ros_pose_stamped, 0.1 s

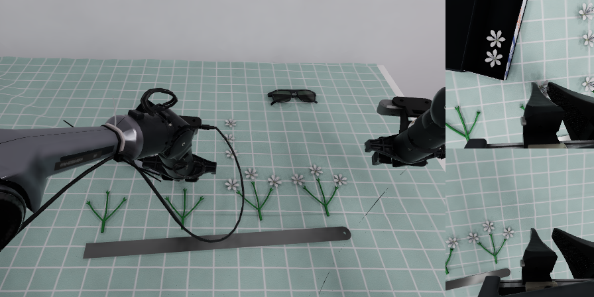R 372 -341 81, 31 -8 -95, -12 -99 4, 36. L 356 99 32, 27 -3 -96, -8 -100 1, 22. Camera 26 34 542, 63 -3 -78, -1 -100 4
right_pose: {position: {x: 0.3719, y: -0.3406, z: 0.0815}, orientation: {x: 0.985, y: -0.058, z: 0.161, w: 0.029}}
right_gripper: {position: 0.0356}
left_pose: {position: {x: 0.3561, y: 0.0988, z: 0.0324}, orientation: {x: 0.990, y: -0.040, z: 0.138, w: 0.011}}
left_gripper: {position: 0.0221}

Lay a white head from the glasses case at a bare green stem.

right_pose: {position: {x: 0.3718, y: -0.3406, z: 0.0814}, orientation: {x: 0.985, y: -0.058, z: 0.161, w: 0.029}}
right_gripper: {position: 0.0362}
left_pose: {position: {x: 0.3581, y: 0.0997, z: 0.0136}, orientation: {x: 0.990, y: -0.037, z: 0.135, w: 0.010}}
left_gripper: {position: 0.0117}
